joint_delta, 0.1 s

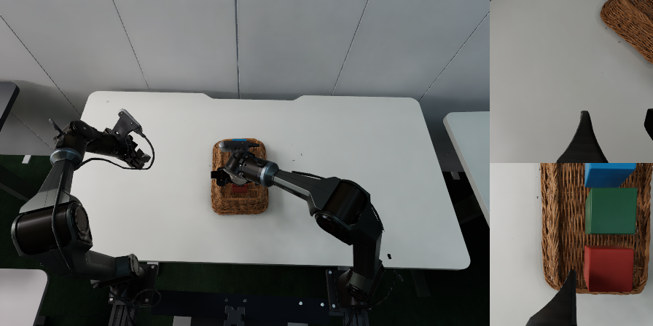R joints 56 114 -86 -18 57 61, 290 13 142, 28 2 -96, 3 -100 -2, 81. L joints 17 86 -60 -30 56 74, 337 314 211, 35 -32 -88, -69 -72 -1, 56. Camera -104 -11 970, 48 1 -88, 3 -100 0

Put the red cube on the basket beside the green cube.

R521415536511532502501
